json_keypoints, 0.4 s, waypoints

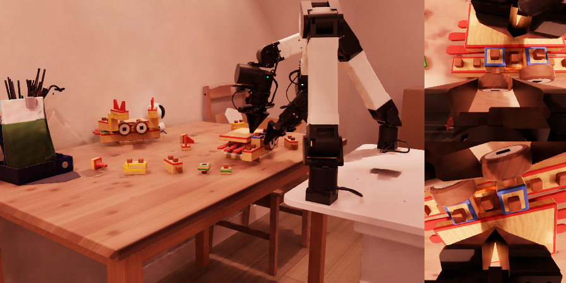R 351 -4 92, 24 -4 -97, 16 99 0, 0. L 276 18 73, 64 6 -77, 9 -100 -1, 51. Camera -296 1139 334, 56 -80 -21, -82 -58 0
{"right": {"points": [322.1, 0.0, 208.7, 349.6, -14.1, 92.3, 352.8, 5.6, 92.4]}, "left": {"points": [199.6, 10.4, 165.0, 279.3, -17.4, 72.6, 272.7, 53.4, 72.9]}}

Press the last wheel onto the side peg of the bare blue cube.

{"right": {"points": [321.5, -1.9, 195.5, 344.8, -19.9, 78.8, 348.1, -0.1, 78.1]}, "left": {"points": [203.6, 10.4, 164.9, 283.2, -11.5, 73.0, 277.6, 47.0, 73.0]}}
